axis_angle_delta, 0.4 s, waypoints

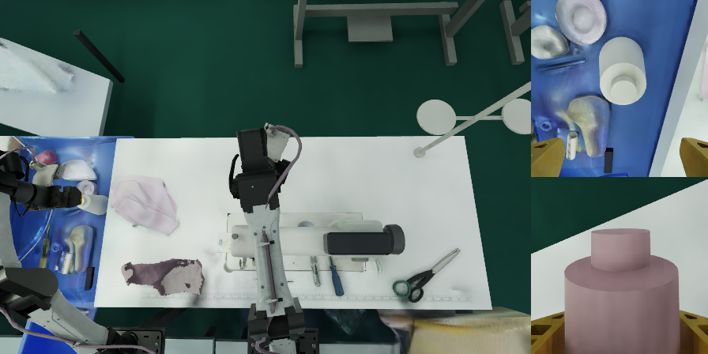R 501 -193 212, 46 -13 -88, -37 -93 -5, 60. L 415 428 93, 0 -2 -100, 8 -100 2, 73. Camera 296 -202 928, 22 3 -98, 0 -100 -3

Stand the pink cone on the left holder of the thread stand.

right position: 2.4 -14.6 11.0; rotation: -0.53 -0.83 -0.14 30.0; gripper: 1.8
left gripper: 7.4
